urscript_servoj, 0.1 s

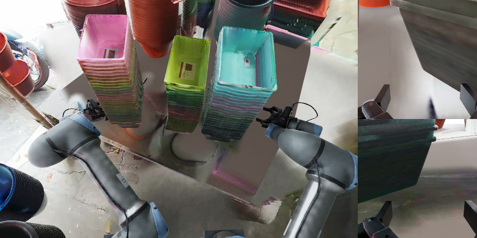R joints -124 -165 -71 -21 159 -77, 686 -522 83, 58 73 -36, 78 -63 0, 88. L joints -51 -167 -73 -25 25 83, 793 361 23, 60 -68 -42, -75 -66 1, 87. Camera 71 0 1188, 47 -3 -88, -4 -100 2
servoj([-2.1612, -2.8742, -1.2436, -0.3736, 2.7672, -1.3462]) # right
rq_move(0) # right
servoj([-0.8917, -2.9072, -1.2802, -0.4307, 0.4404, 1.4460]) # left
rq_move(1) # left

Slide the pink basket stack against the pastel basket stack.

servoj([-0.8940, -2.9066, -1.2841, -0.4234, 0.4407, 1.4404]) # left
